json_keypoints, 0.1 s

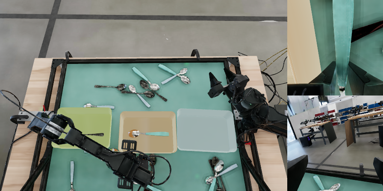R 188 -319 196, 90 43 1, 42 -87 -26, 80. L -157 68 34, 23 -3 -97, -97 10 -23, 13. Camera -290 -16 1016, 42 2 -91, 0 -100 -2
{"right": {"points": [80.0, -370.3, 195.6, 167.3, -275.1, 209.2, 209.1, -361.9, 183.2]}, "left": {"points": [-184.0, 71.6, 150.3, -173.1, 69.1, 29.7, -140.8, 65.9, 37.3]}}

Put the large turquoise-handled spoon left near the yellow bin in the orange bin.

{"right": {"points": [79.9, -370.3, 195.5, 167.3, -275.0, 209.1, 209.0, -361.9, 183.2]}, "left": {"points": [-184.2, 71.9, 167.8, -167.0, 68.5, 48.6, -147.7, 66.6, 53.2]}}
